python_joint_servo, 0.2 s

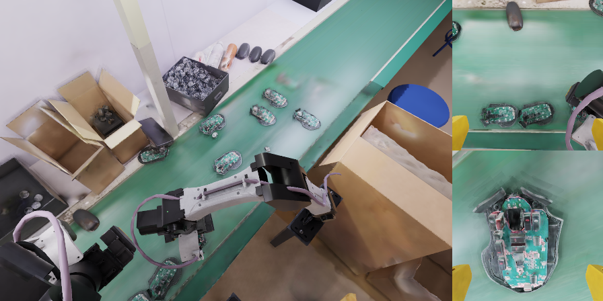R joints 52 125 96 -62 0 -96, 251 95 44, -1 -1 -100, 52 85 -1, 87. L joints 12 77 98 -84 7 11, 277 269 323, 48 -2 -88, 0 -100 2, 94. Camera 80 115 811, 33 -34 -88, -72 -70 0
right.servo_j([0.908, 2.182, 1.677, -1.087, 0.001, -1.679])
right.gripper.move(0.087)
left.servo_j([0.210, 1.343, 1.711, -1.458, 0.127, 0.183])
left.gripper.move(0.094)

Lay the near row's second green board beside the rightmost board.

right.servo_j([0.952, 2.154, 1.616, -1.060, 0.006, -1.661])
right.gripper.move(0.088)
